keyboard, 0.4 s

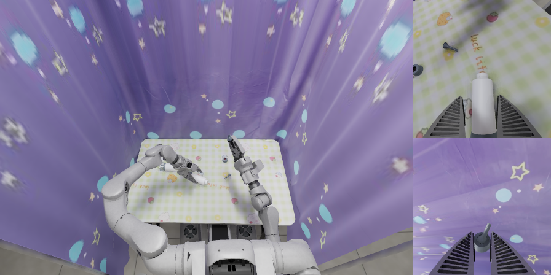R 109 899 694, -39 -32 86, -33 92 19, 30. L -84 1206 641, 48 88 2, -40 23 -89, 63. Camera 1255, -2 78 62, 100 3 0

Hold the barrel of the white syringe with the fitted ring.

R> i4 e3 l9 x30 L> a1 f9
